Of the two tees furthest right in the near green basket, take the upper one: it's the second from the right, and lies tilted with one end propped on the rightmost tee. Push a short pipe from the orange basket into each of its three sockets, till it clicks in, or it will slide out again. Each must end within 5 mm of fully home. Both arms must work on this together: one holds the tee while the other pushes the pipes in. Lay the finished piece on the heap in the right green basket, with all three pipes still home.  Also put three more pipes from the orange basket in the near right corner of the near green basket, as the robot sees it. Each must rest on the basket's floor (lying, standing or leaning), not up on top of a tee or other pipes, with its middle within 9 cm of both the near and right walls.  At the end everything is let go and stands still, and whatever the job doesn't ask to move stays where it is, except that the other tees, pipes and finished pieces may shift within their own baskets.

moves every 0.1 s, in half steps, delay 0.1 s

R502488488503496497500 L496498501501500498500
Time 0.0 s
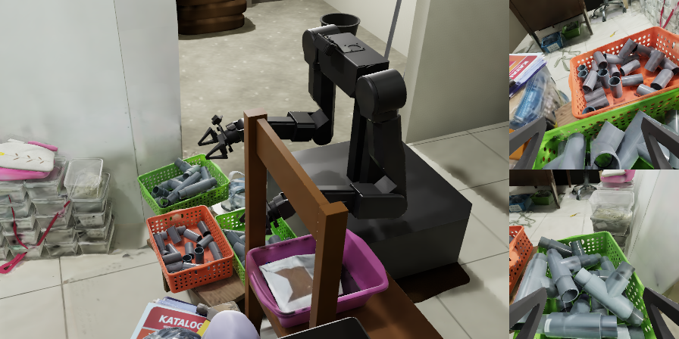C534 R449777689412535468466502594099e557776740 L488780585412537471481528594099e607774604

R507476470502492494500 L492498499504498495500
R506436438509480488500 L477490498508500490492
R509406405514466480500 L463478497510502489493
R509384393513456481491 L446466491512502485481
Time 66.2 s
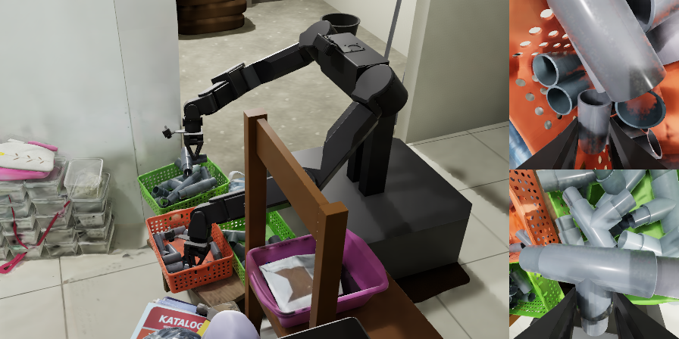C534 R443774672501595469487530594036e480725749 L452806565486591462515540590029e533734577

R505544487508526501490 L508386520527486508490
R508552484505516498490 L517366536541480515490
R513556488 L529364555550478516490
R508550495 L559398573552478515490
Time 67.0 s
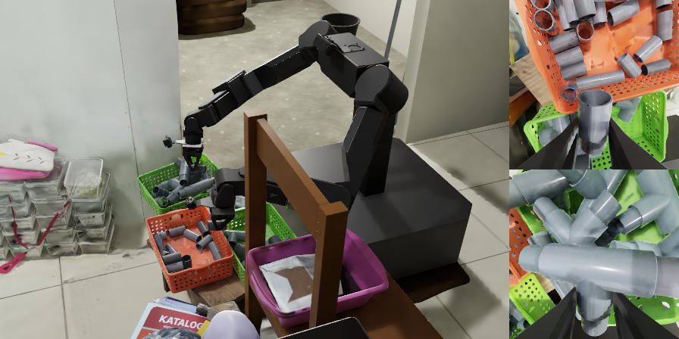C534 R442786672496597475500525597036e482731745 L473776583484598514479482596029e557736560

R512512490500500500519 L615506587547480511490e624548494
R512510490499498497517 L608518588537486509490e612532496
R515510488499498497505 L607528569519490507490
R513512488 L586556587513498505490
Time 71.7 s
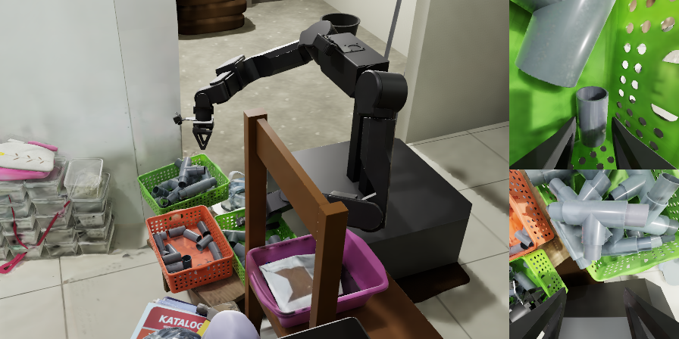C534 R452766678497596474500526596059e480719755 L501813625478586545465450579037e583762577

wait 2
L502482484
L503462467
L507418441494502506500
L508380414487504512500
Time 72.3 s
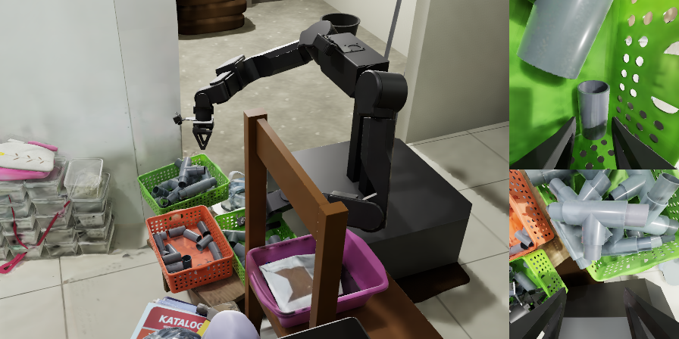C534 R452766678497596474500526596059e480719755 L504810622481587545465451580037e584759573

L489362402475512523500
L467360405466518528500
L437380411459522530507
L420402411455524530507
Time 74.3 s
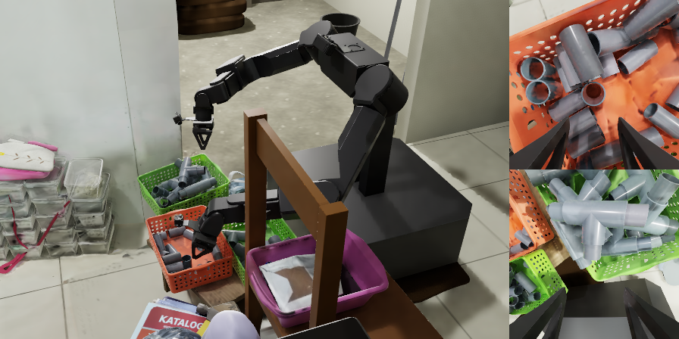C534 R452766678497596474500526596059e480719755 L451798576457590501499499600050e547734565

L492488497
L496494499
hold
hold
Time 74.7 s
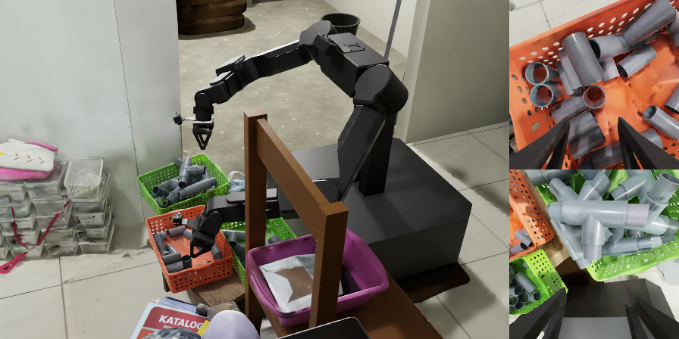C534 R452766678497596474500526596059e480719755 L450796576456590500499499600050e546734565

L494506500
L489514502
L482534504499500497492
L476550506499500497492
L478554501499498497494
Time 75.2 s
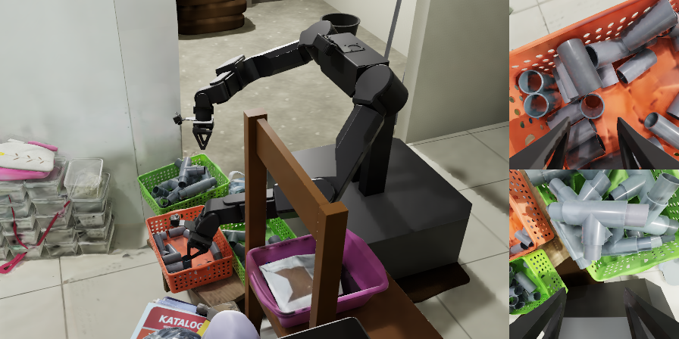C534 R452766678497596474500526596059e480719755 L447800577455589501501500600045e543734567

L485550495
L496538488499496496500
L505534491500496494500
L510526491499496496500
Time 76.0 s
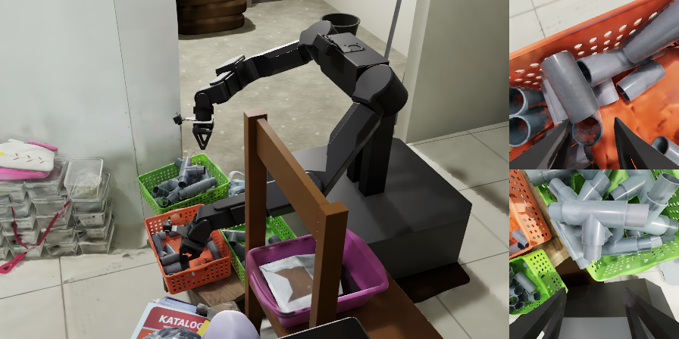C534 R452766678497596474500526596059e480719755 L441805577454589501501500600042e536733573

L516524497
L516522497
L517522495
L529496498
L542470496
L544450503503504499506
L539438497501502503506
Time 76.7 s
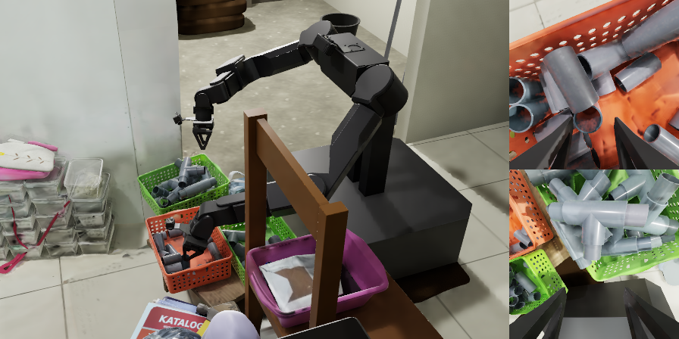C534 R452766678497596474500526596059e480719755 L445802577458591499500501600043e539734570

L525440507502502505507
L522450521505504504505
L515484516506502502500
L508506507
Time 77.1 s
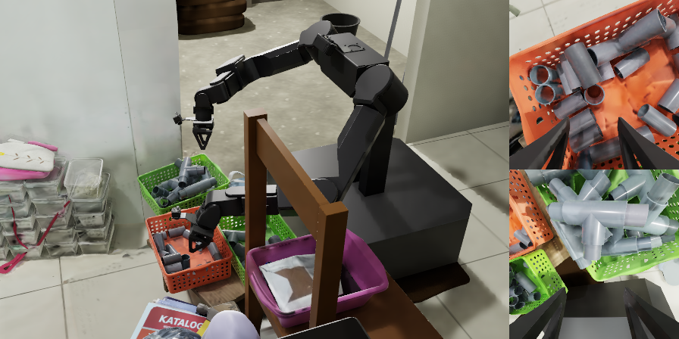C534 R452766678497596474500526596059e480719755 L449792577456590498501502600049e546733564

L503526499
L500536500
L504532495504496495500
L505518504
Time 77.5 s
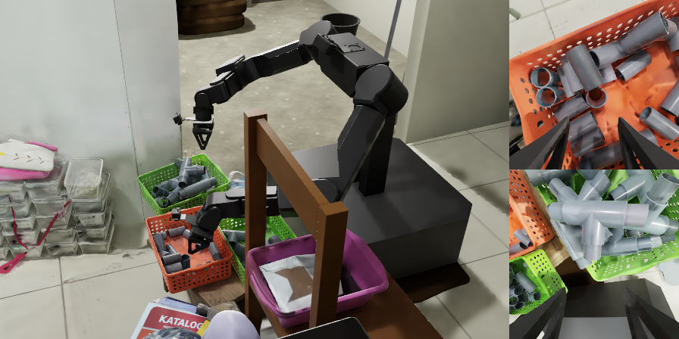C534 R452766678497596474500526596059e480719755 L449794576455589499500502600050e546733564

L504508506
L506508502
L506508502
L506508502
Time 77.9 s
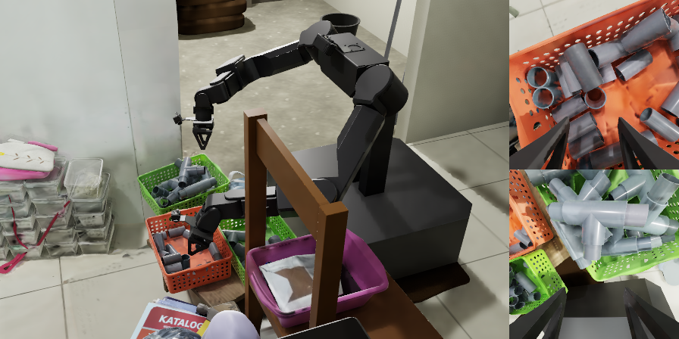C534 R452766678497596474500526596059e480719755 L449794576455589499500501600050e545733565

L506508502
L506508502
L504506501
L502504501
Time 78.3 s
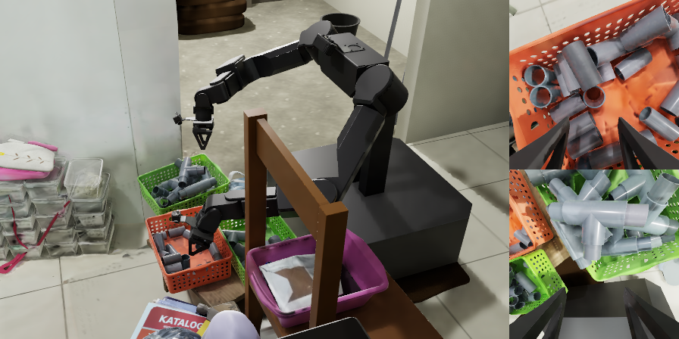C534 R452766678497596474500526596059e480719755 L449795576456590500500500600050e545734565

hold
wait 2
L499500504500492500500
L498500506500482500500
L496498516499464502500
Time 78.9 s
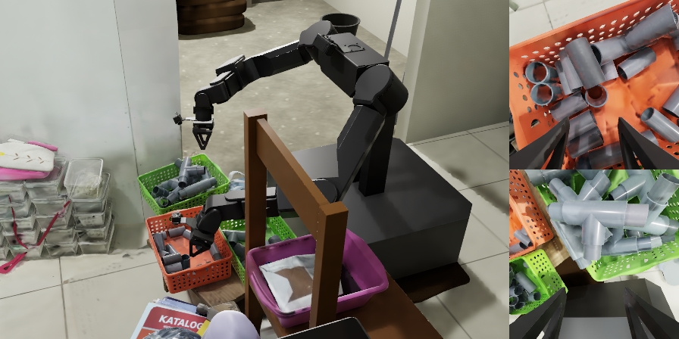C534 R452766678497596474500526596059e480719755 L449796575457590498495500600050e545734566

L492494523499450502500
L486488538501454504500
L482484538502458505500
L485486529501474504500
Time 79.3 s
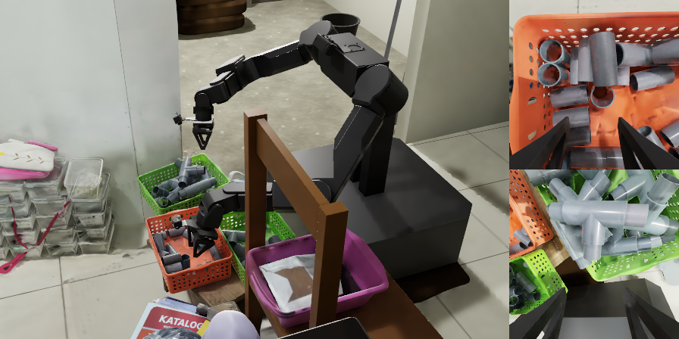C534 R452766678497596474500526596059e480719755 L449797577462591483459500591050e542739572

L489490519499486504500
L494492506499494502500
L496494501
L498494495
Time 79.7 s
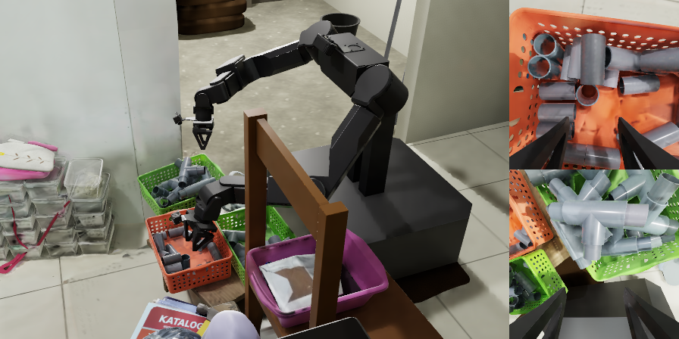C534 R452766678497596474500526596059e480719755 L448796581462590480451499587050e539741577

L498496493
L498494493
L498496493
L498496495
L499496496
L499498496
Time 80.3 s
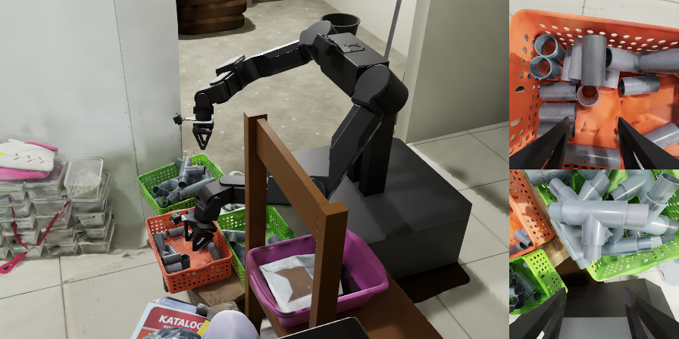C534 R452766678497596474500526596059e480719755 L448796581462590479450499587050e539741577

hold
L495502496497500501496
L492506493
L492512493
L494508500
L492506504503500499491
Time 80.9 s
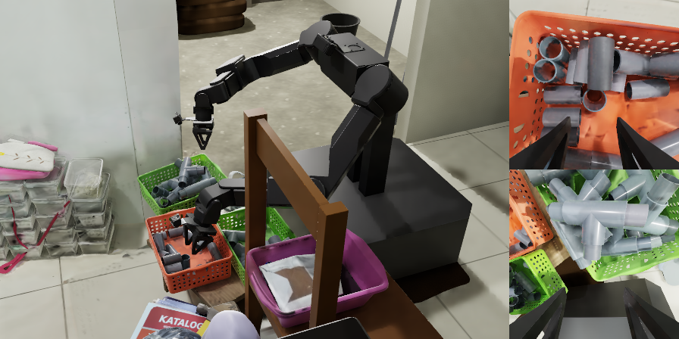C534 R452766678497596474500526596059e480719755 L448798579462590478450501587047e539741577

L489504502502500501491
L485506499499498502495
L487506500
L489508502
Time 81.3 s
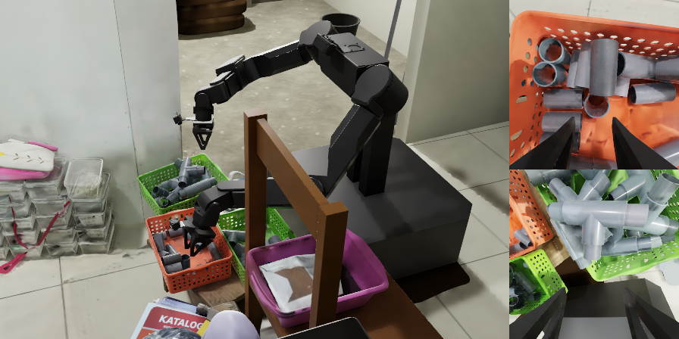C534 R452766678497596474500526596059e480719755 L447800577462590476450501586038e538741578

L487508500
L488508498
L487508500
L489504500
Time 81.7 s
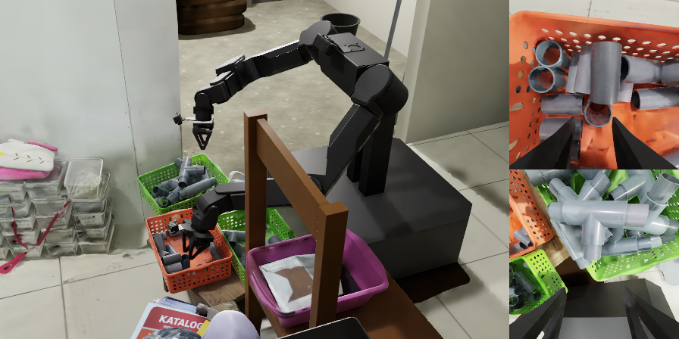C534 R452766678497596474500526596059e480719755 L445802576462589476450502586038e536741580

L490506503
L488506504
L490510505
L490512505
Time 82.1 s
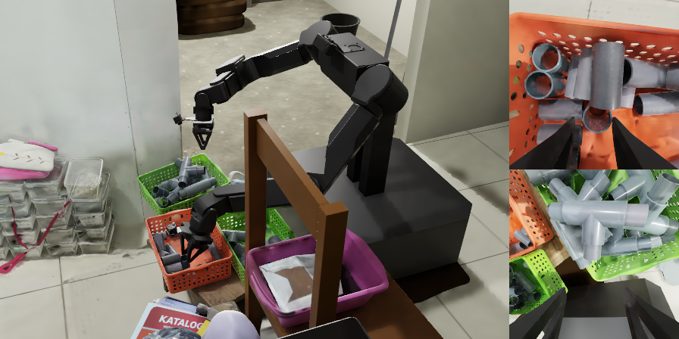C534 R452766678497596474500526596059e480719755 L444804575462589476450502586038e535740581

L490512503
L489510502
L490502505
L490504505
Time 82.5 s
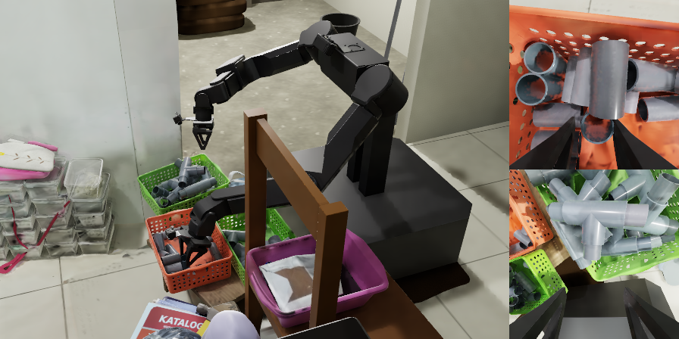C534 R452766678497596474500526596059e480719755 L443807575462589476450502586038e534740582

L488506504
L492504505
L495502507
L497500508
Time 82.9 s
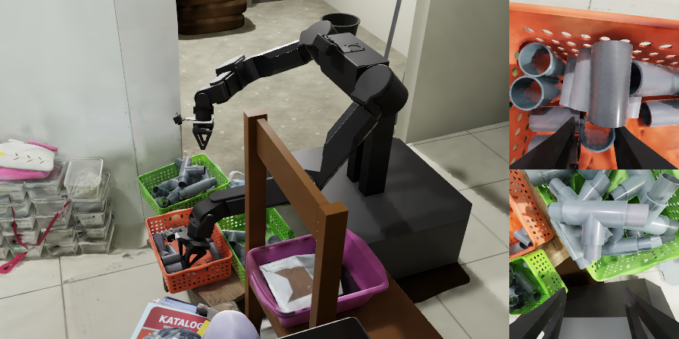C534 R452766678497596474500526596059e480719755 L443808574463590476450502586038e532740583

L497500508
L497500509
L497500509
L498500510
L498500510
L497498508
L497498508
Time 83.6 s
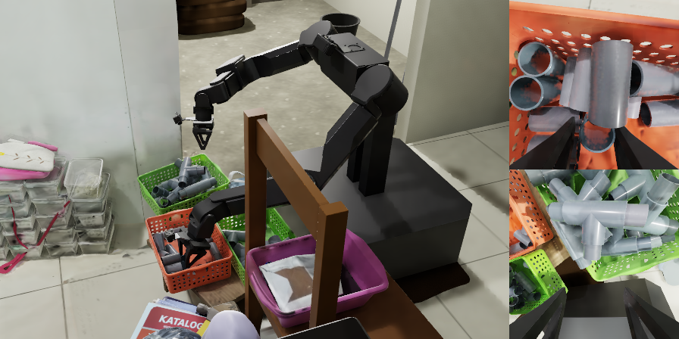C534 R452766678497596474500526596059e480719755 L443808574462590476449502586038e532740583

L498498506
L498500506
L497498503
hold
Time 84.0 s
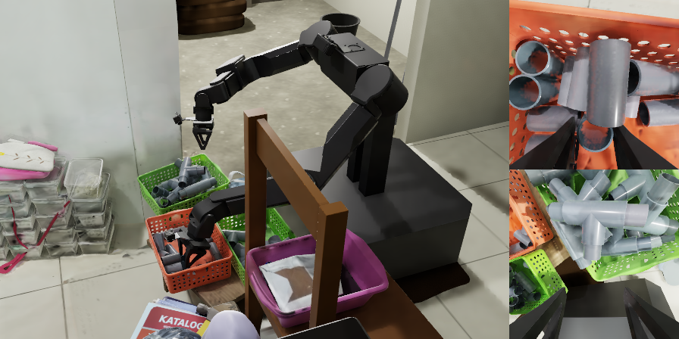C534 R452766678497596474500526596059e480719755 L442809575462590477449501586038e532740584

hold
hold
L501500498500500500462
L501500498500500500462
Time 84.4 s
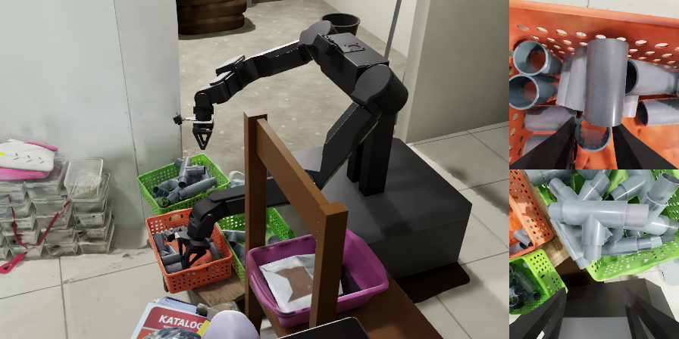C534 R452766678497596474500526596059e480719755 L442809575462590477450501586033e532740584

L501500498500500500472
L501500498500500500472
L501500498500500500472
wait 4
L508484496500502500490
L512468496500506500490
L516426504497530503490
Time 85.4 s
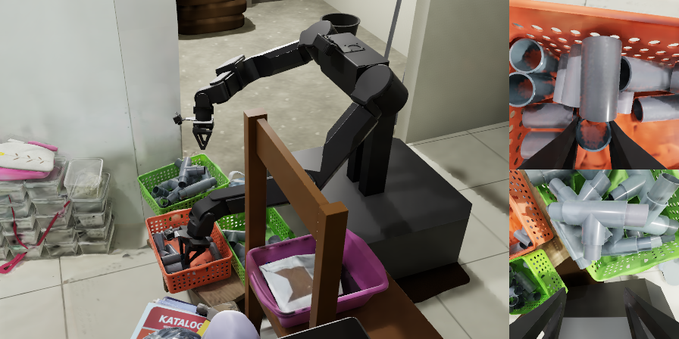C534 R452766678497596474500526596059e480719755 L442805577462590480452499587028e535739580

L530410505496550501490
L541412515494564504490
L545420529496566505490
L556444546499568504490
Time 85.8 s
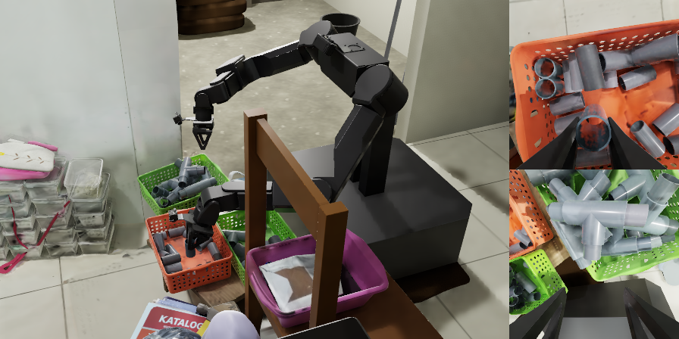C534 R452766678497596474500526596059e480719755 L449789579457590495488500599028e545735567

L561462550499566502490
L568480542498564499490e553486460
L567488537496564501490e545486465
L566496535498562499490
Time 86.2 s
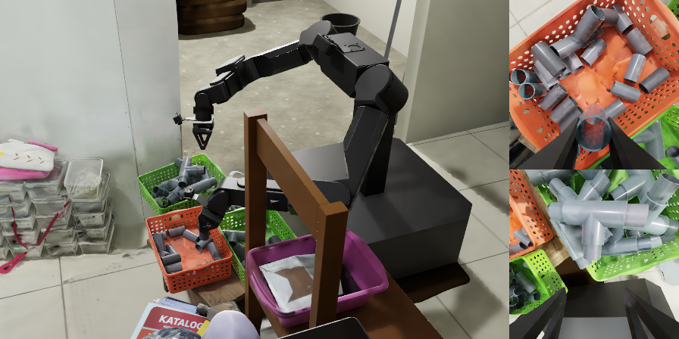C534 R452766678497596474500526596059e480719755 L461783589459590515536501593028e555730557

L563494532500562500490
L563502525496562499490
L559498526496562501490
L556498527497562501490
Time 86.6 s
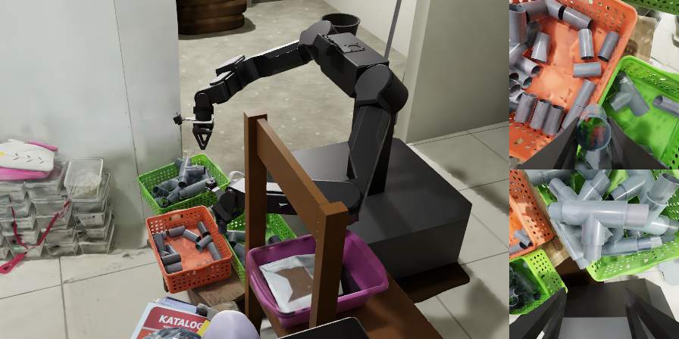C534 R452766678497596474500526596059e480719755 L473783596469590532570499571028e559727553

L559504526496562501490
L559510519494560500490
L559512519496560501490
L560516522496560501490e492502505
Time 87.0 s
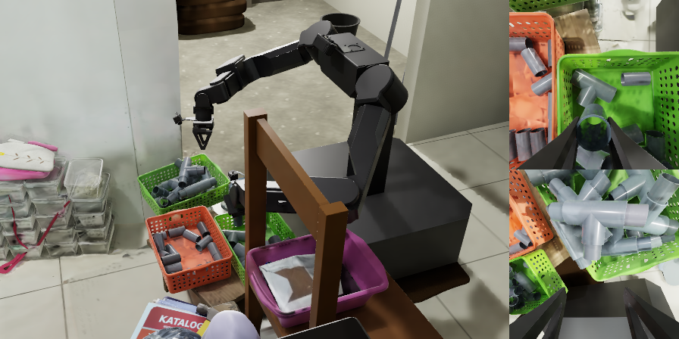C534 R452766678497596474500526596059e480719755 L486783604485589543595500531028e557723552

L562516529496560499490
L565526543498560499490
L568530559502562501490
L563546561504554499490
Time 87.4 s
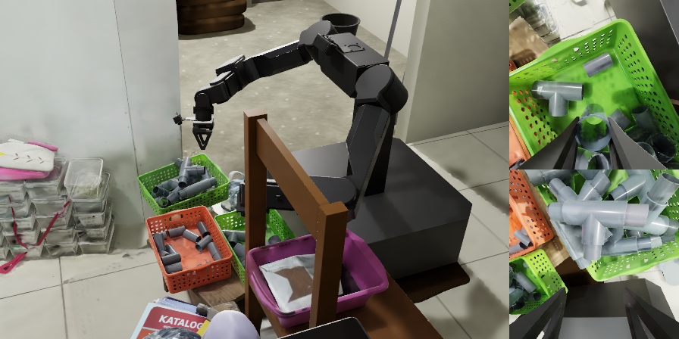C534 R452766678497596474500526596059e480719755 L499787607505591542599500488028e556725553

L550556556504544501490e490538528
L526542546506524500490e481500510
L518530519497516501490
L501512504497506501490
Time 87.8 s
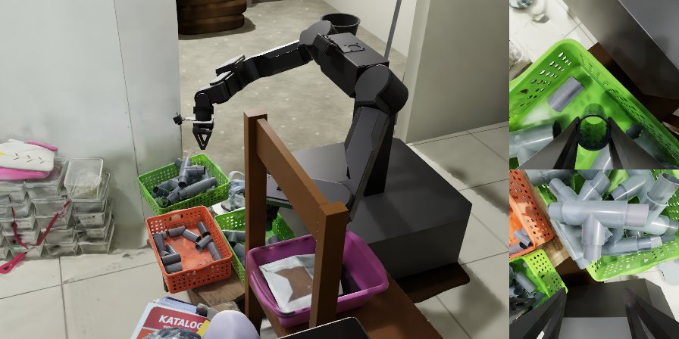C534 R452766678497596474500526596059e480719755 L509798616517589541593499464028e554732558

L499504497e492488497
hold
L497500497
hold
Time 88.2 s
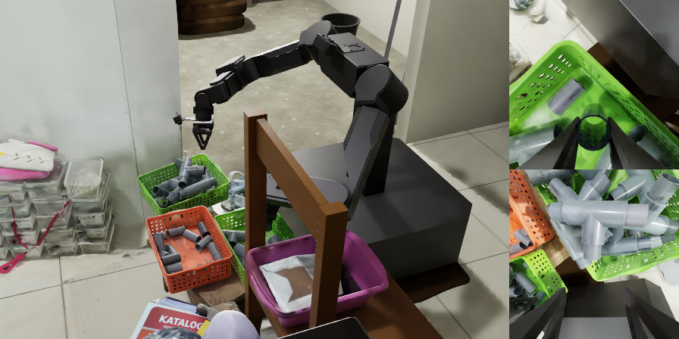C534 R452766678497596474500526596059e480719755 L508799616517590541593500462028e553731558

L499502496
L499500496
hold
hold
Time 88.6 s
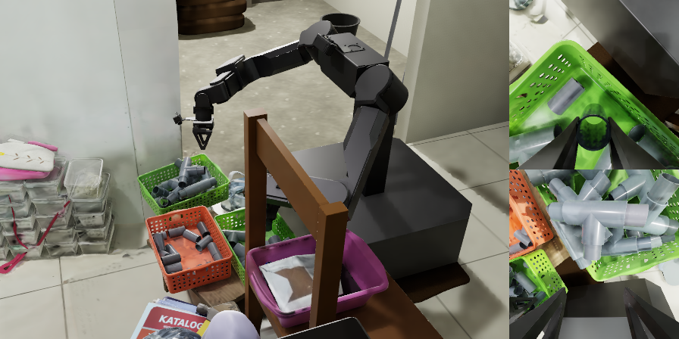C534 R452766678497596474500526596059e480719755 L508799616517590540593499462028e553730558

hold
L502506505
L505512510502498501490
L510530514
L515544516e486492503
L519546513e480486503
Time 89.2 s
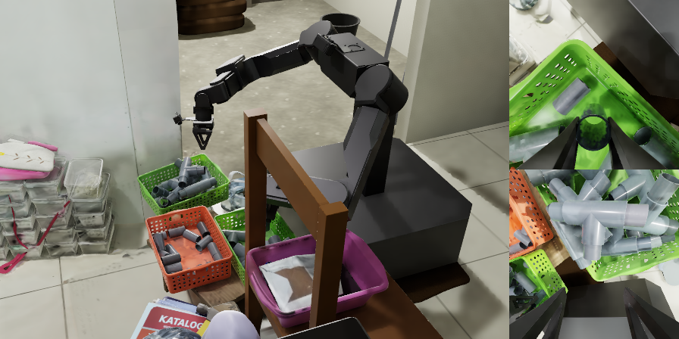C534 R452766678497596474500526596059e480719755 L507802619513590542593504464028e552730558

L518534498498502493490
L497514490
L499512491
L505510498e492488497
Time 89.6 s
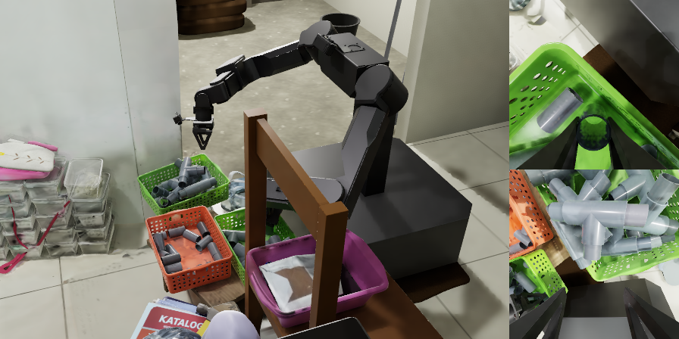C534 R452766678497596474500526596059e480719755 L510806619516589542593501462028e550729559

L506510496e491486497
L505504493
L498502495
L499504496
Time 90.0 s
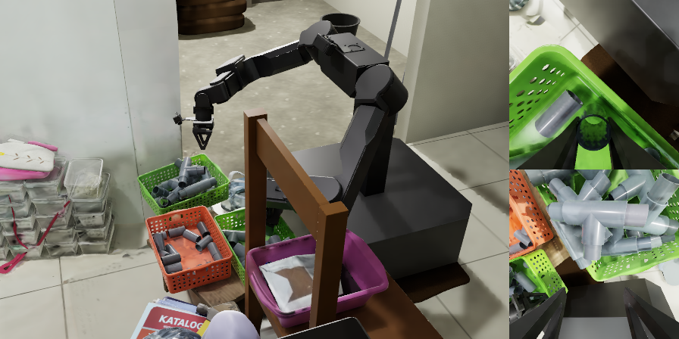C534 R452766678497596474500526596059e480719755 L510807620516590541592501462028e549728559

L499504496
L501502496
hold
hold
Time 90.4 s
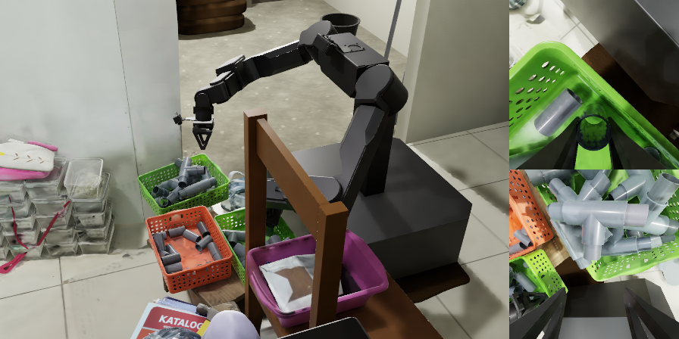C534 R452766678497596474500526596059e480719755 L510807620516590541593501462028e549728559

L503502499500500500514
L501502498500500500511
L501502498500500500510
hold
hold
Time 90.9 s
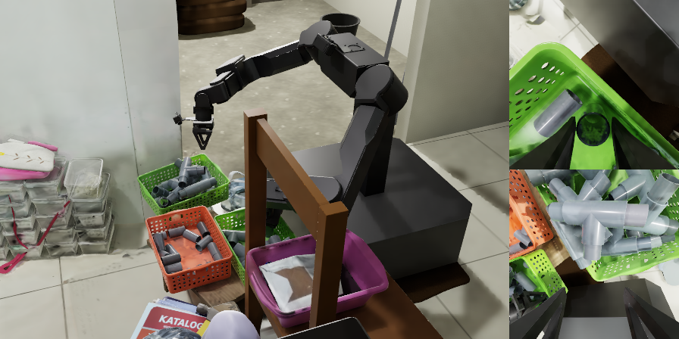C534 R452766678497596474500526596059e480719755 L510807620516589542593501462037e549728558

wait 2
L498478495
L491454490
L482408491500494506500
L472372496500488513500
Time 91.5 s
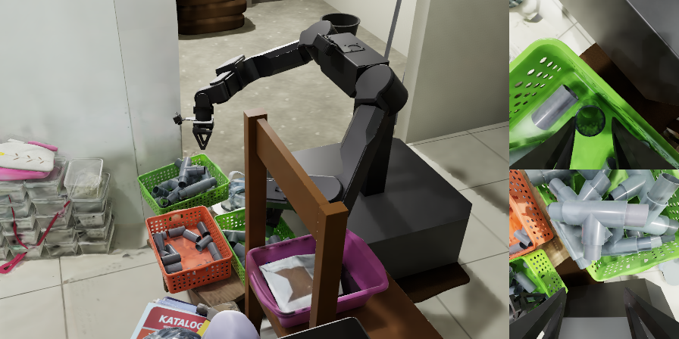C534 R452766678497596474500526596059e480719755 L511803617517590540593498464037e549725557

L442376490496480524500e509428463
L416396474490470528500e498422470
L395436460485462531500
L387472461484456532500
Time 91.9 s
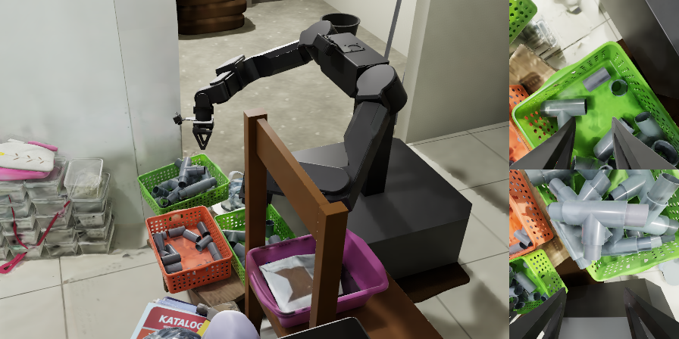C534 R452766678497596474500526596059e480719755 L496781613495593537598511485037e551714551

L387504461485452531505
L382514457488450532505
L381534463489450530505
L382544472490450528500
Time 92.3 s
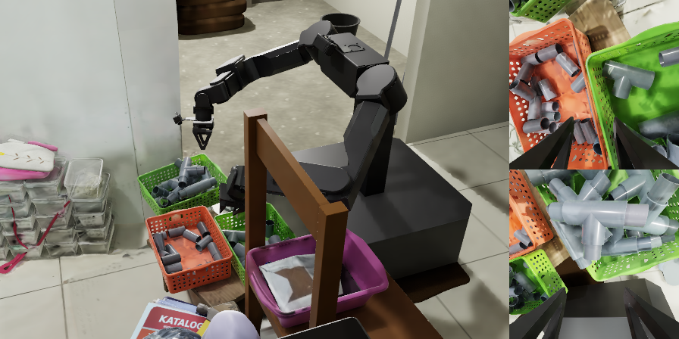C534 R452766678497596474500526596059e480719755 L472781601462591518592535517041e550716552

L385564477490452526500e458574563
L390580479491456524500e450578578
L415594488496464516500
L433596491497474509500
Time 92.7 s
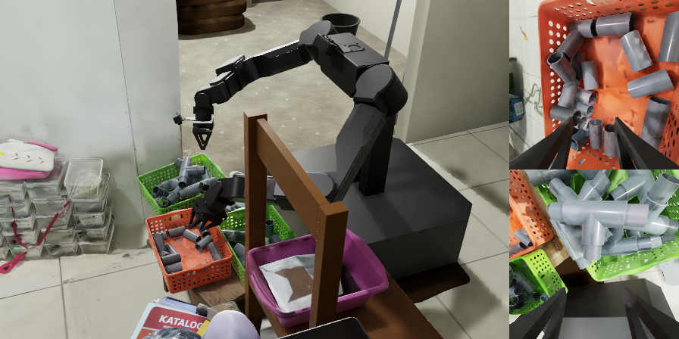C534 R452766678497596474500526596059e480719755 L448791594441581494573556540042e542727563

L457570491497484503500
L479554492499492497500
L494528500
L500514500
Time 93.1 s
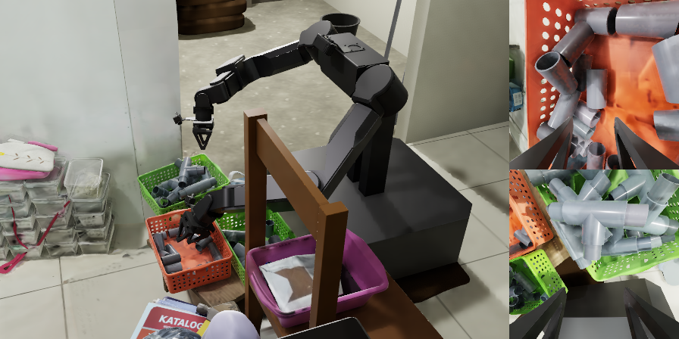C534 R452766678497596474500526596059e480719755 L440802592439578488566559547042e535732572

L500506511
L500504513
L499504515
L499504515
L499504515
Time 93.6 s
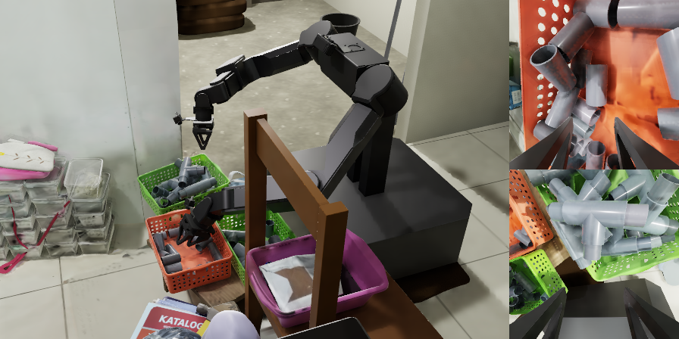C534 R452766678497596474500526596059e480719755 L440803591439578487566559547042e535732573

L500504511
L503504503
L502504501
hold
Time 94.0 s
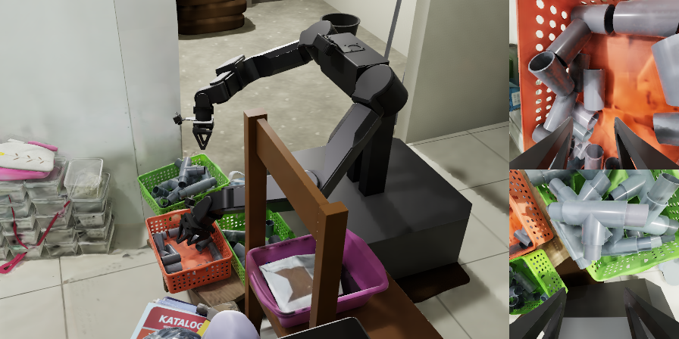C534 R452766678497596474500526596059e480719755 L440803592439578488566559547042e535732574

hold
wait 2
L494506500501498496500
L488512498503496492500
L470524495508494490491
